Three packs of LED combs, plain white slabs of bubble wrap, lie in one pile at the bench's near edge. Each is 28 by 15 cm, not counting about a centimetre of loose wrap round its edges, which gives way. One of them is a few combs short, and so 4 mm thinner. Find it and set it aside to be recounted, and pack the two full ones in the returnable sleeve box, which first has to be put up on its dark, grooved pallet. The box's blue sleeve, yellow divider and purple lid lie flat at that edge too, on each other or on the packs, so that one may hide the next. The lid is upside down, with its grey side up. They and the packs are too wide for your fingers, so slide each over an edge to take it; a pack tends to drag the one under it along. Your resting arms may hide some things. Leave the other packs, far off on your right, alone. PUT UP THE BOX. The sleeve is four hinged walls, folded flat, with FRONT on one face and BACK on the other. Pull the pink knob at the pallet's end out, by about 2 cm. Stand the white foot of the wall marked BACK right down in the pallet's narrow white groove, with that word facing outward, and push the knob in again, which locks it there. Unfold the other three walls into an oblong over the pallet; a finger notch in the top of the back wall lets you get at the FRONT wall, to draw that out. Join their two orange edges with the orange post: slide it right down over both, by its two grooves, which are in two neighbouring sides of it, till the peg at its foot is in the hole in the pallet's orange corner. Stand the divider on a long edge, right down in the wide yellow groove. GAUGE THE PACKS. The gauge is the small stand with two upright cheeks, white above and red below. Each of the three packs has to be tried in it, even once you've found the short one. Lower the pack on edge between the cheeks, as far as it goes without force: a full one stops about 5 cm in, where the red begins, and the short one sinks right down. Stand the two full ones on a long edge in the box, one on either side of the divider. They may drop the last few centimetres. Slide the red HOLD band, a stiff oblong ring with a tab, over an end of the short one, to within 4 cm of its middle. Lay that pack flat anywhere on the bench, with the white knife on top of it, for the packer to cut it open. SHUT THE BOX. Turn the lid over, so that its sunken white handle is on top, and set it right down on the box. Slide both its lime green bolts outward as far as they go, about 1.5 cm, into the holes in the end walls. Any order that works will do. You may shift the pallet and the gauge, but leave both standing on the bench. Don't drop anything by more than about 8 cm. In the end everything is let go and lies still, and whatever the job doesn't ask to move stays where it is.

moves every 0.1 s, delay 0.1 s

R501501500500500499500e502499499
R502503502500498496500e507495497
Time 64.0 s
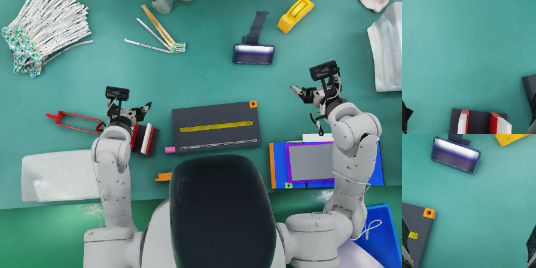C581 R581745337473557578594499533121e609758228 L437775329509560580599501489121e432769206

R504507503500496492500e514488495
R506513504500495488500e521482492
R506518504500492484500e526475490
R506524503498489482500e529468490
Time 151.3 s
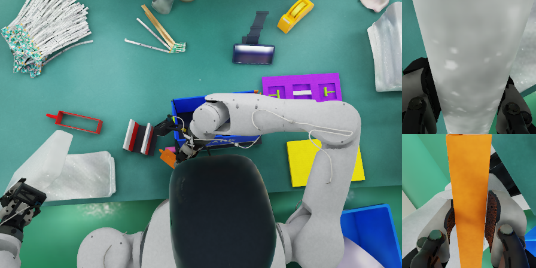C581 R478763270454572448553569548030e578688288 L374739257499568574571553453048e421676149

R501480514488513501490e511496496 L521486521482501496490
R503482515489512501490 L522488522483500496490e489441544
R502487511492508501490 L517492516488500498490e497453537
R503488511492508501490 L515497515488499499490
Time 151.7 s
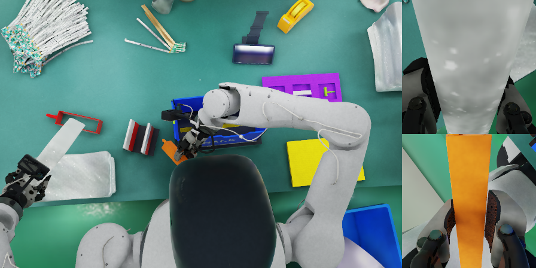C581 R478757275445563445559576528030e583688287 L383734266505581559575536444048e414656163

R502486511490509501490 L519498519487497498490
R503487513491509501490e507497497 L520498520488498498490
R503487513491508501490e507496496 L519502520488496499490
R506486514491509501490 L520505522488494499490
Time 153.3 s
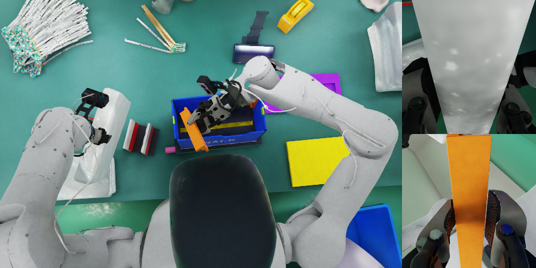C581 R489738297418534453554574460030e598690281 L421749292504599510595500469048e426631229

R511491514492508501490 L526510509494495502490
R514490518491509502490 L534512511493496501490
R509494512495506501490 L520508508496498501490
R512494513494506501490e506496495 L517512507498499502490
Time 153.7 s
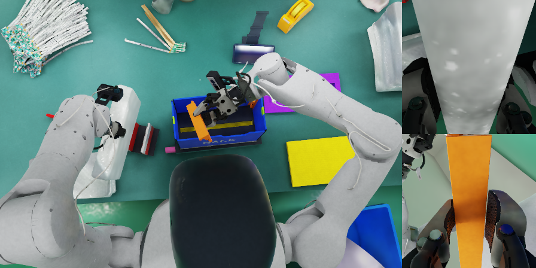C581 R493735303414529459549570447030e602690279 L432753295502600503597498476048e431632238

R517490517491509502490e509496492 L521519507497497502490
R517491518492509501490 L522519506497499501490
R520490519491510501490 L510510504
R523488522489511502490 L502502503
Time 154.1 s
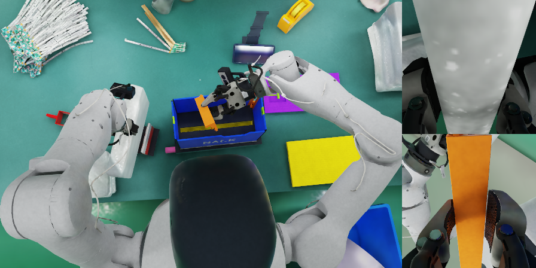C581 R498732308409523464542563435030e605690276 L438758297501600499598499480048e434635244

R518492518493508502490 L500500503
R518493515493507502490 L500500503
R519492515491508502490 L500500503
R520493516492509502490 L500499502
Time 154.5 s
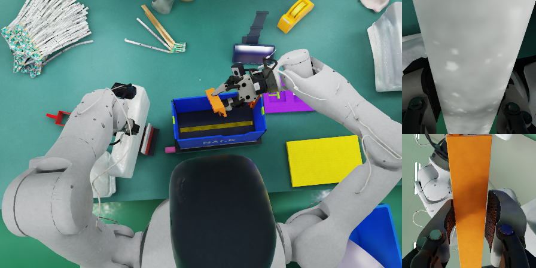C581 R507729316405516474531553421030e609691273 L438759297501600499598499479048e435635245

R511495510496505501490
R509496507496504501490
R510496507495504502490
R511497508496504501490
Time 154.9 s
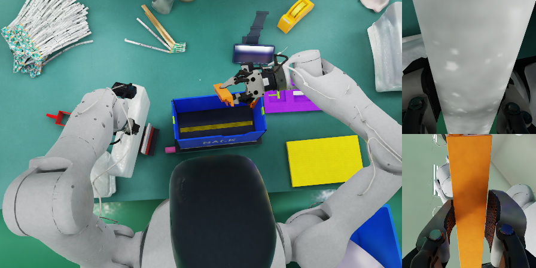C581 R511727320403513479524547415030e612691271 L438759297500600499598499479048e435635245

R509497507497503501490
R506497505497502501490
R505497505497502501490e499494499
R505498504498502501490e499493499
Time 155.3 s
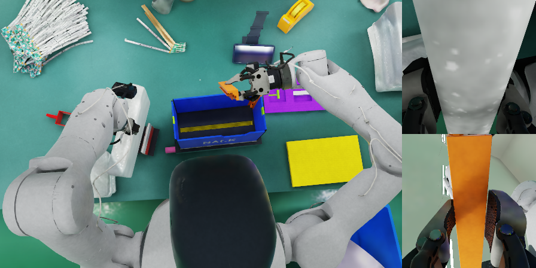C581 R514727322402511482521543412030e613691270 L438759297500600499598500479048e435635245

R504498504499502500490
R504497504499502500490
R504497503499502501490
R502498502
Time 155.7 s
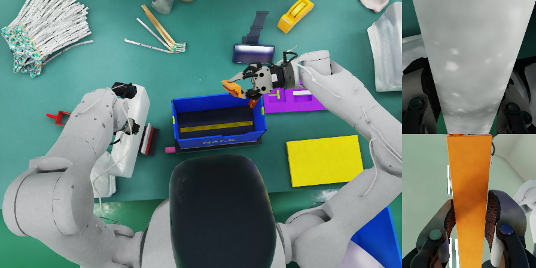C581 R516726323402510484519541411030e613690269 L438759297500600499598500479048e435635245

hold
hold
hold
L500510500
L500520500
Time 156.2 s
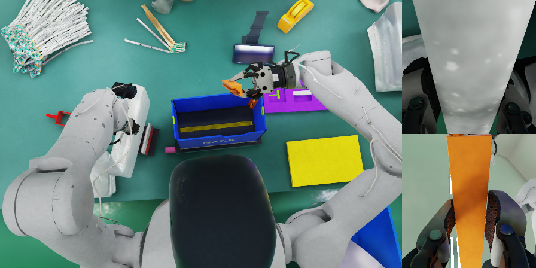C581 R516726323402510485518541411030e613690269 L438759298500600500598500479048e435636247

L499527498
L499526497
L499517497
L499514498
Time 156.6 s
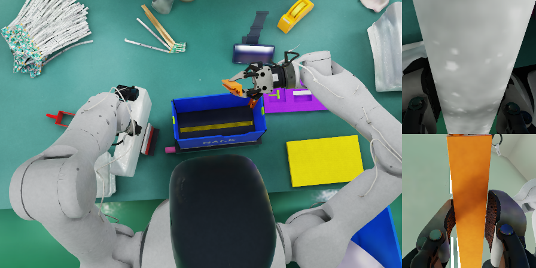C581 R516726323402510485518541411030e613690269 L438768298501600500598499478048e435639252

L499514500
L500514498
L500512498
L500510498
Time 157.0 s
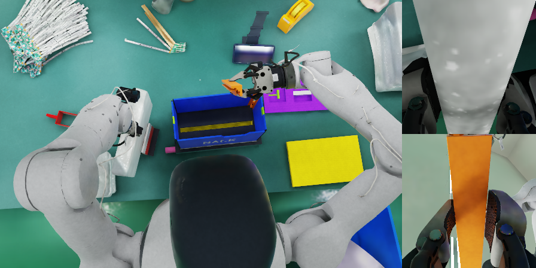C581 R516726323402510485518541411030e613690269 L438772298501600500598499479048e435641255

L499509499
L499509499
L499509499
L499507498
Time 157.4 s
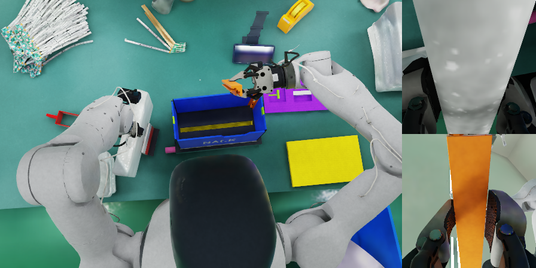C581 R516726323402510485518541411030e613690269 L438776298501600500598499479048e435643257

L499504499500499500505
L499502499
L499501498499499500514
L499501498499500500510
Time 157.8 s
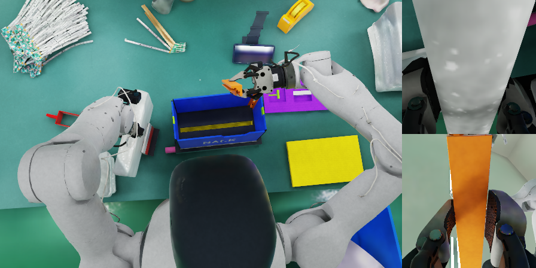C581 R516726323402510485518541411030e613690269 L438776298501600500598499479053e435643258

L499501498499500500506
L500501498
L500501498
hold
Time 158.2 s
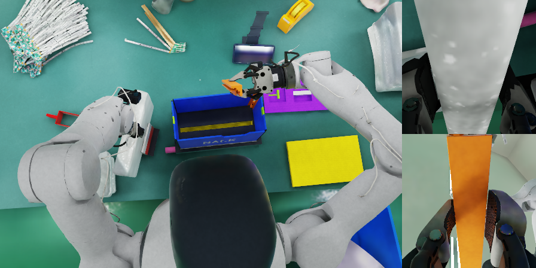C581 R516726323402510485518541411030e613690269 L438777297500600499598499479058e435642257

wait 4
L500478500500500500512
L500455500501500500512
L506452506505503498507
L512460507507506497500
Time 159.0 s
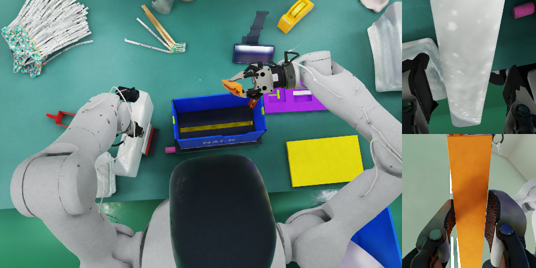C581 R516726323402510485518541411030e613690269 L439764298502600501597498478069e435638250

L520472507509510495500
L525479508511512493500
L527482507512513493500
L528482507512513493500
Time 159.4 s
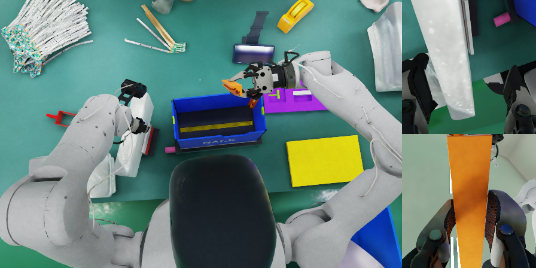C581 R516726323402510485518541411030e613690269 L448755301511598514592495462069e433633240

L528482506512513493500
L527481506512512493500
L528481506512512493495e486497485
L529480506512513493495e486499488
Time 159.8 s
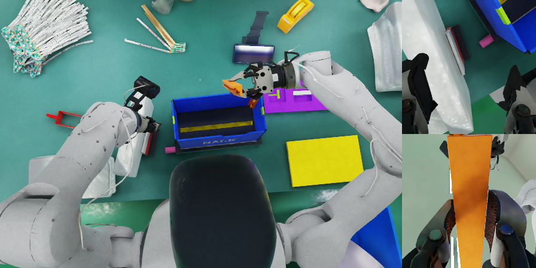C581 R516726323402510485518541411030e613690269 L459747305524593528584495445068e430631234

L529480505512513492495
L529480505512513493500
L528480503512513493500
L529479503512513493500
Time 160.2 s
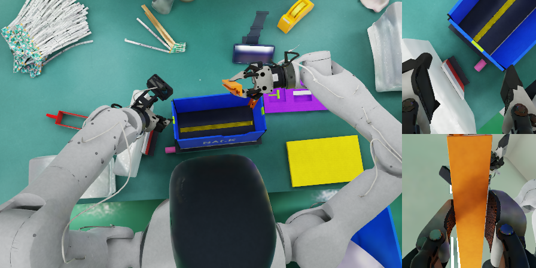C581 R516726323402510485518541411030e613690269 L469740308537585537573498432064e426631230

L529479503511513493500
L529479503512513493500
L528478502512512493495
L528478501512512493495
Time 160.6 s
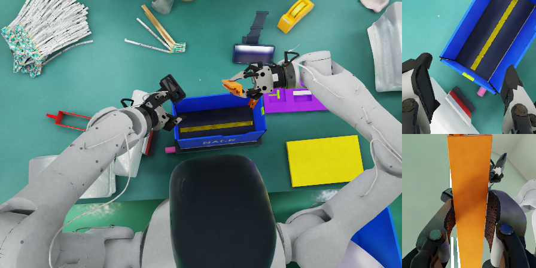C581 R516726323402510485518541411030e613690269 L482730310554573543558505419062e422632229

L528477501512513492500
L528478501512513492500
L527478502511512493500
L527478501512512493500
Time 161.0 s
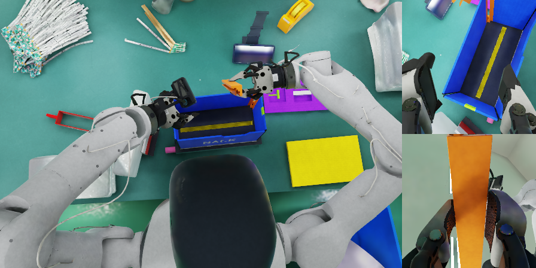C581 R516726323402510485518541411030e613690269 L494721311568559543543515411060e419633230

L526477501512513493500
L526477500512513493500
L525476501512512492500
L525477499512512492500
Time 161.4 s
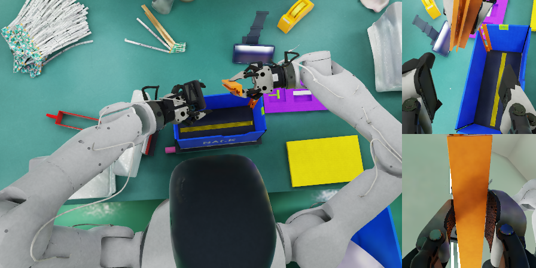C581 R516726323402510485518541411030e613690269 L504711311581544539529528408060e417635234

L525477499512512492500
L525476498512512493500
L514486499507507496500
L505496500502502499500e497503504
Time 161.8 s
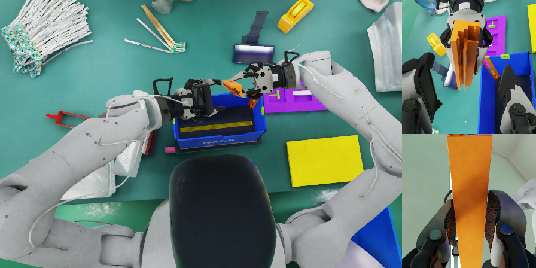C581 R516726323402510485518541411030e613690269 L512703311589531532518540410060e416637239

hold
hold
hold
hold
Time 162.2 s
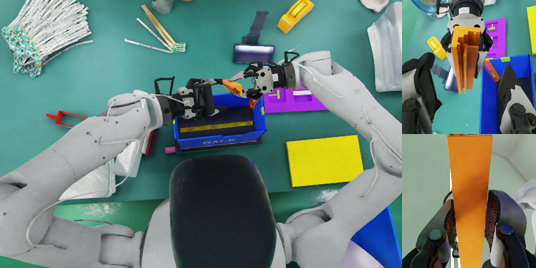C581 R516726323402510485518541411030e613690269 L513703311589532532518540410060e416637240

L509502503500502500493
L515504505500504501493
L516506504500504502500
L513505504500503501500
L510504502
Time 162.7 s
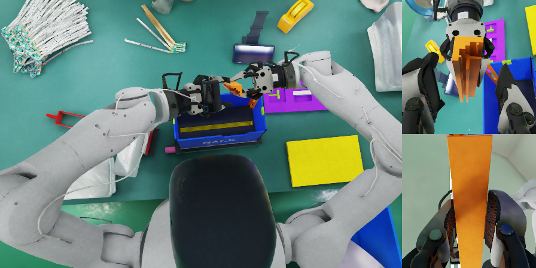C581 R516726323402510485518541411030e613690269 L518705314590533528514540410053e419638244

L508504501
L507503501
L507503502
L507503502500501501500
